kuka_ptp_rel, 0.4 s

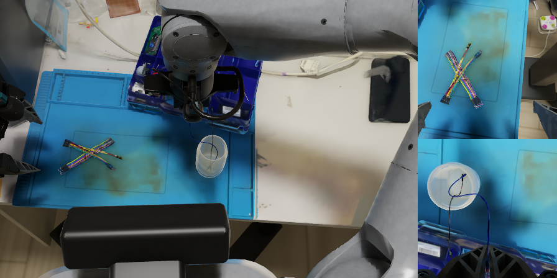R joints 33 -68 -38 -105 14 -21 59, 356 -48 161, 0 0 -100, 0 100 0, 0. L joints 132 5 -123 -121 -36 27 -61, 298 208 153, 3 -45 -89, -100 -5 0, 83. Camera 0 -16 846, 40 -8 -91, -5 -100 7

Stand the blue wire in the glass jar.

R: PTP_REL {A1 -0.13, A2 -0.03, A3 -0.01, A4 0.02, A5 -0.07, A6 0.06, A7 -0.03}
R: GRIP(0.0)
